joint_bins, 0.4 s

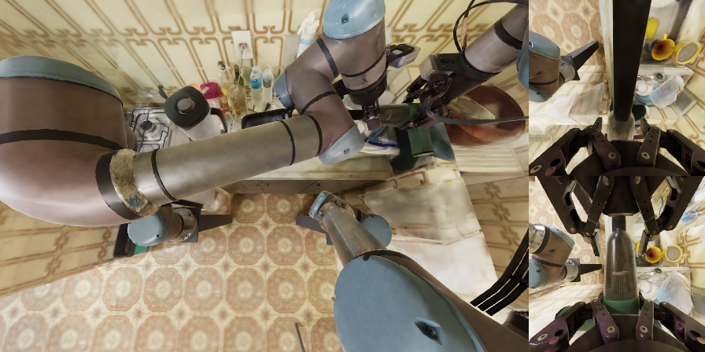R joints 60 -113 104 -80 -90 64, 343 -428 442, -1 0 -100, 100 -5 -1, 65. L joints 21 -66 74 -135 -103 18, 345 -336 447, -1 -64 -77, 100 -2 1, 77. Camera 52 -18 833, 25 1 -97, 1 -100 -1

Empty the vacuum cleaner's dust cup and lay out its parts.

128 128 128 128 128 128 71 128 129 128 128 128 126 109
